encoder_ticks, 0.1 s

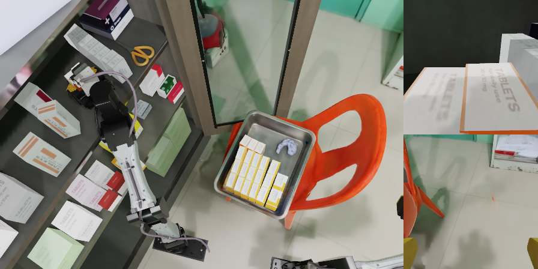R joints -64 91 94 -61 -49 -48, 275 -498 299, 84 3 -54, 2 -100 -3, 94. L joints 31 102 128 -29 -30 -1, 373 548 523, 49 87 -4, 87 -49 -2, 54. Camera -19 -5 1251, 36 19 -91, 23 -97 -11
1323,3082,3120,1353,1486,1501,94,2396,3205,3499,1719,1710,2041,54

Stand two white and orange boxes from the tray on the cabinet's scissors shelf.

1323,3082,3120,1353,1486,1501,94,2408,3242,3557,1712,1722,2046,49
